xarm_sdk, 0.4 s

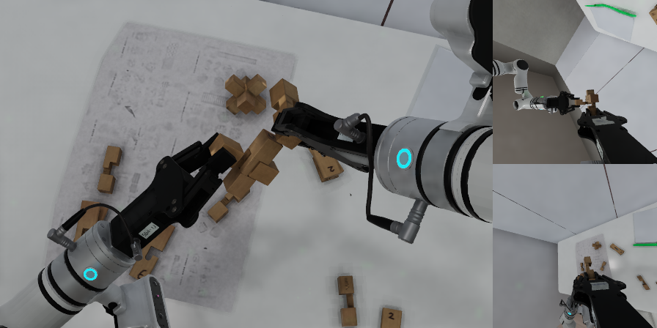R 359 -9 405, 27 58 -77, -2 -80 -60, 19. L 334 58 360, 72 -58 39, 67 43 -60, 19. Camera 157 -17 949, 28 7 -96, 26 -97 0
right.set_servo_cartesian([359.4, -8.9, 405.1, -142.0, -11.7, -10.2])
right.set_gripper_position(259)
left.set_servo_cartesian([334.1, 58.2, 359.6, -57.1, 44.1, -104.5])
left.set_gripper_position(261)

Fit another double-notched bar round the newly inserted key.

right.set_servo_cartesian([352.8, -2.9, 400.7, -142.4, -11.8, -10.3])
right.set_gripper_position(0)
left.set_servo_cartesian([334.0, 58.2, 359.5, -57.1, 44.1, -104.5])
left.set_gripper_position(0)
